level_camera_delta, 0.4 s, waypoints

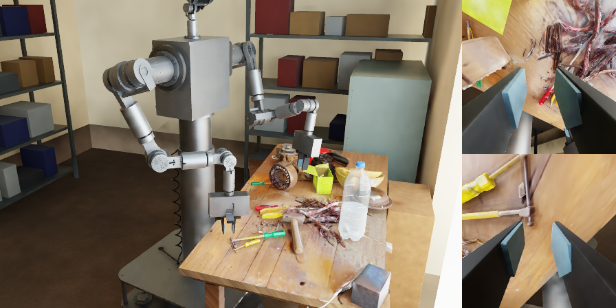R -11 830 1422, -2 100 0, -99 -2 -15, 31. L 327 706 1776, -12 99 -7, 42 -1 -91, 30. Base. Camera 879, 0 34 94, 100 0 0

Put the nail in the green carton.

R502504502500500500492 L500500500500500500501 B500500501
